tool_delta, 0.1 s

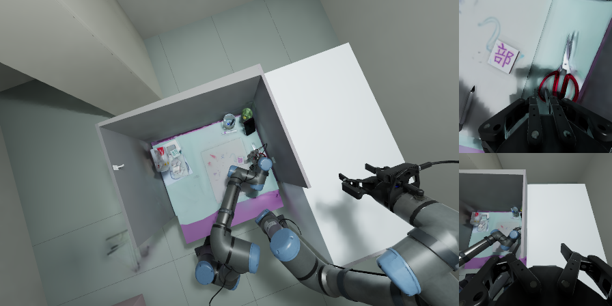R 405 606 -5, -15 88 46, 94 -2 35, 87. L 178 1309 46, -4 100 6, 80 0 60, 20. Camera 1331, -1 100 9, 100 1 0

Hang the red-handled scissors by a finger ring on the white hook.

L499500507500500500499
